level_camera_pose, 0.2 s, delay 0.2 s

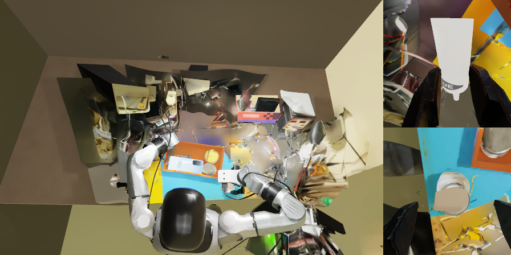R 167 998 187, -26 97 0, 4 1 100, 75. L -164 1038 342, -38 92 12, 51 32 -80, 23. Camera 1113, 0 92 40, 100 0 0
R542749297474597500504501600075 L459760336462592512551532420023

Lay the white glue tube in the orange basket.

R542749297474597500503501600076 L473757337467592520526529408020
